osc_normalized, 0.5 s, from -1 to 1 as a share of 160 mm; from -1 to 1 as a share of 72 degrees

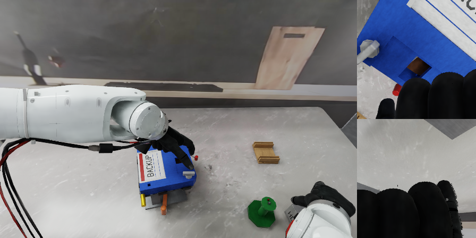R 335 -399 126, 50 17 -85, -32 95 0, 53, tips -13 -117 190, 3 -181 199, 2 -129 114, 45 -151 89, 21 -128 75. L 421 -8 195, -57 -31 -76, 82 -10 -57, 93, tips -75 93 204, -67 209 193, -16 130 115, -2 131 104, 11 127 98. Camera 86 -10 711, 72 0 -70, 1 -100 1

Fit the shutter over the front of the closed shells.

[-0.266, -0.090, -0.168, 0.004, 0.086, -0.096, -0.12, 0.000, 0.000, 0.000, 0.000, 0.000, 0.000, 0.000, 0.000, 0.000, 0.000, 0.000, 0.000, 0.000, 0.000, 0.000, 0.000, 0.000, 0.000, 0.000, 0.000, 0.000, -0.95, 0.000, 0.000, 0.000, 0.000, 0.000, 0.000, 0.000, 0.000, 0.000, 0.000, 0.000, 0.000, 0.000, 0.000, 0.000]
